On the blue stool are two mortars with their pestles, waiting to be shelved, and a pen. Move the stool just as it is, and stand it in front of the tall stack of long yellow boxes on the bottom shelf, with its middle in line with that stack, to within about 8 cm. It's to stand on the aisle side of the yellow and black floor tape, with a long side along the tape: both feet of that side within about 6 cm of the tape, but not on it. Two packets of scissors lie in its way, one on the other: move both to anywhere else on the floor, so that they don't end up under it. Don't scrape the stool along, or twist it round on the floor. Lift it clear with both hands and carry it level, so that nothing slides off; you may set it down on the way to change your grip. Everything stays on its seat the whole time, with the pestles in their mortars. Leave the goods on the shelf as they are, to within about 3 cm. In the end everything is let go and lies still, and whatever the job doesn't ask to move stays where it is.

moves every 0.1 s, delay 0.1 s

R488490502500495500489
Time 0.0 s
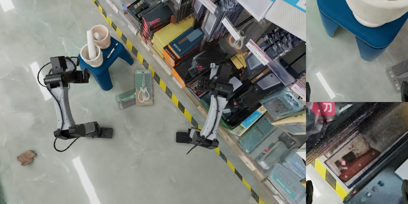C575 R567744343506588546600496493098 L391740356503588547600501493098

R476479503500490500489
R452473499500480500493
R434475490499473500500
R423487478497468500500
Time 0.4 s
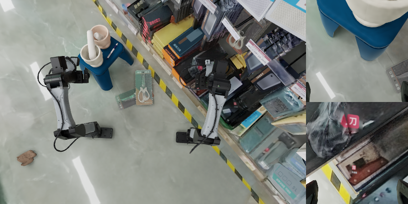C575 R555736345498587550599496512087 L391740356503588547600501493098

R423495474496467500500
R425501474495468499500
R426502475497470499500
R429511485497479500500
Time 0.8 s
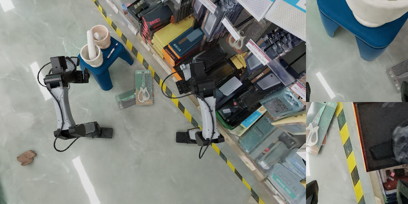C575 R527736338479588543586496550087 L391740356503588547600501493098

R434522495496488501500
R444538514495505502500
R450551529495517502500
R453555538496525503500
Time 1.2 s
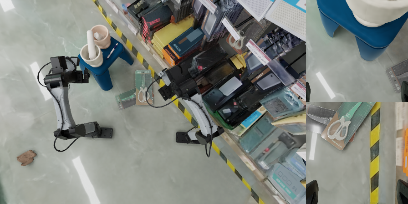C575 R507747335475591532580501560087 L391740356503588547600501493098

R452553542498528504500
R451551543499529505500
R451551542499530505500
R451553541499530505500
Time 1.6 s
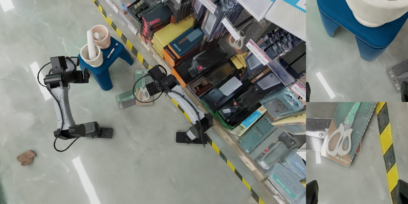C575 R491766346482594530592505540087 L391740356503588547600501493098

R451555539498529504500
R457548535499527504500
R461537532500524504500
R469519528503520505500
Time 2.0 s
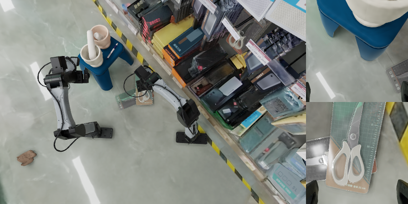C575 R478787355489596526598506517087 L391740356503588547600501493098

R475509524504516504500
R486502516504511503500
R492499510503507501500
R497498506503505500500
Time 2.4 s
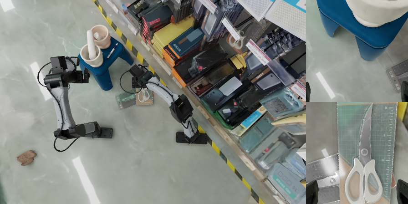C575 R472790360488595528599510506087 L391740356503588547600501493098

R497497505503503499500
R498498505503503499500
R498498505503502499500
R498498504
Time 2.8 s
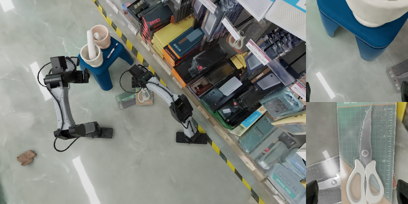C575 R472789360489595530599510504087 L391740356503588547600501493098

R499499503
hold
hold
hold
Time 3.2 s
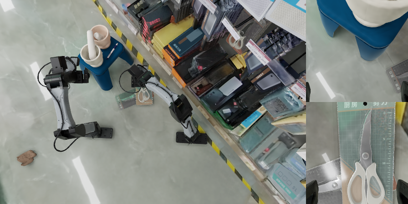C575 R472789361490594531599510503087 L391740356503588547600501493098

hold
R501517499497500497500
R502534499494500494500
R504548498491499492500
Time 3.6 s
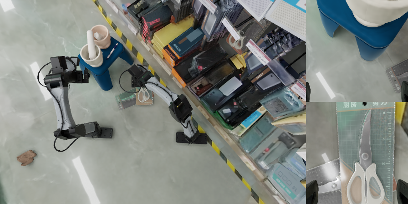C575 R472793361492595530600508503087 L391740356503588547600501493098

R505553497491499491500
R504545497492499493500
R504537498493499494500
R504529497495499495500
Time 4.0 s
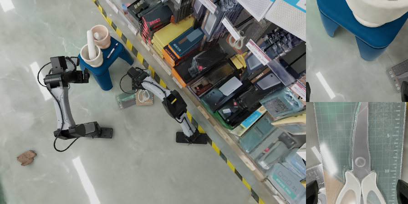C575 R472809361500598521600499503087 L391740356503588547600501493098

R504522498496499496500
R503514499497499498500
R503510499497499498500
R503506499
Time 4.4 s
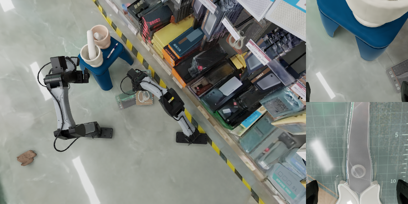C575 R472814361503598519600497503087 L391740356503588547600501493098

R503505498
R505505497497499498500
R505505496497499498500
R505505496497499498500
R504505497
R504504497
R503504496
R503504496
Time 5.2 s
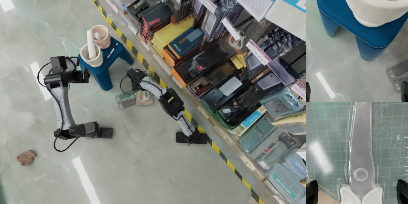C575 R472814361503598519600497503087 L391740356503588547600501493098

R503504496
R503504496
R503504496
R503504496
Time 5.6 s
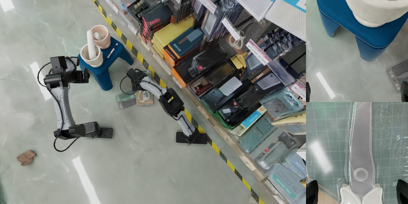C575 R472814361503598519600496504087 L391740356503588547600501493098

R502503496
R502503496
R502503496
R502503496
R502503497
R503503497
R503503497
R503503497
R503503497
R503503497
R503503497
R503505497499500499494
R503507497499500499494
R502507498499500499460
R502507498499500500460
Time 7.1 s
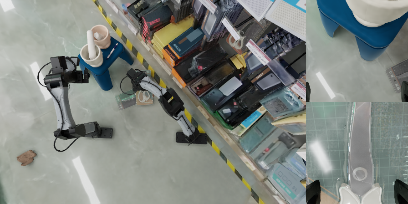C575 R472814361504598519600495504064 L391740356503588547600501493098

R501506499500500500460
R499506499500500501460
R499506499500500501460
R499506499500500501460
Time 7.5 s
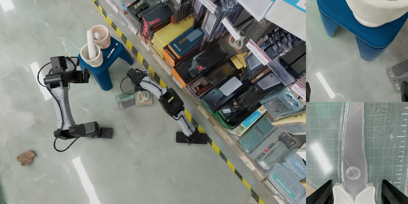C575 R473814361504598518600495504054 L391740356503588547600501493098

R499495499502500502490
R499484499503501504490
R498466493506501507490
R498449488509500510490
R496447468508497510490
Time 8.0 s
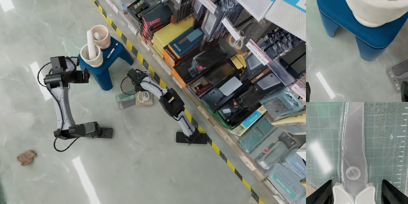C575 R475814358504599517600495504053 L391740356503588547600501493098

R487445455509494511490
R477446446511492513490
R472449444511491515490
R474454446512491516490
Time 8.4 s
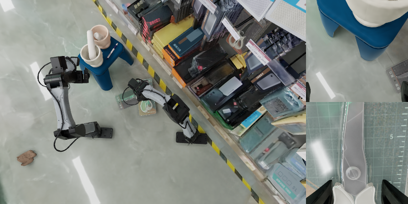C575 R477810336506599513598492516053 L391740356503588547600501493098

R474458449512491518490
R472460449512491520490
R468460449512490522490
R466461449511489524490
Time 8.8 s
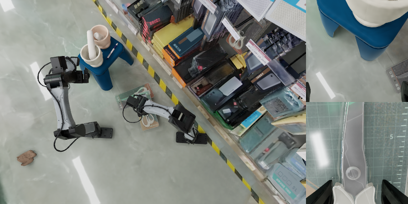C575 R478808312504599514595492531053 L391740356503588547600501493098

R466462448510488525490
R466463446508487526490
R465464444507487527490
R465464443505486527490
